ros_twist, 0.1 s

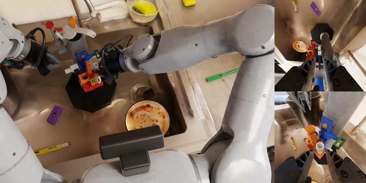R 446 49 268, 36 63 -68, 87 -48 1, 27. L 464 165 325, 12 -47 -87, 97 25 0, 18. Camera -71 19 1115, 43 -9 -90, -21 -98 0

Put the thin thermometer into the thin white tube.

right_twist: {linear: {x: -0.050, y: -0.085, z: 0.102}, angular: {x: 0.00, y: 0.00, z: 0.00}}
right_gripper: {position: 0.033}
left_twist: {linear: {x: 0.000, y: 0.000, z: 0.000}, angular: {x: 0.00, y: 0.00, z: 0.00}}
left_gripper: {position: 0.018}
